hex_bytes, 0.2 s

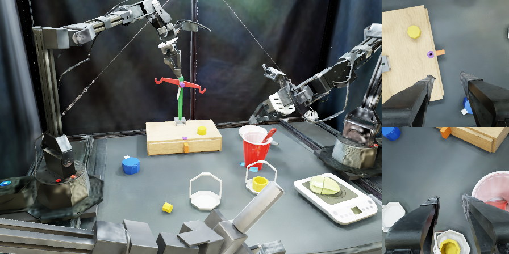R 196 331 836, -69 61 38, 63 26 73, 24. L -37 215 965, 42 91 -3, 1 -4 -100, 27. Camera 525, 0 39 92, 100 -1 0

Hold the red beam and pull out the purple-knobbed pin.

9548018A37DD8399059DA78F6C079381877F7BD962
